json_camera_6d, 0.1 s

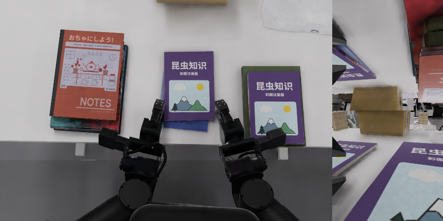R 154 -5 1148, -22 -71 67, 13 66 74, 31. L -20 -6 1149, 21 -71 67, 13 -66 -74, 31. Camera 1152, 0 -22 -98
{"right": {"position": [0.154, -0.005, 1.148], "rotation": [0.967, -0.251, 0.047, 0.134, 0.657, 0.742], "gripper": 0.031}, "left": {"position": [-0.020, -0.006, 1.149], "rotation": [-0.969, -0.242, 0.045, 0.130, -0.659, -0.741], "gripper": 0.031}}

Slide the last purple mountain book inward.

{"right": {"position": [0.148, 0.014, 1.143], "rotation": [0.964, -0.259, 0.058, 0.132, 0.657, 0.743], "gripper": 0.031}, "left": {"position": [-0.014, 0.013, 1.144], "rotation": [-0.966, -0.252, 0.058, 0.128, -0.661, -0.739], "gripper": 0.032}}
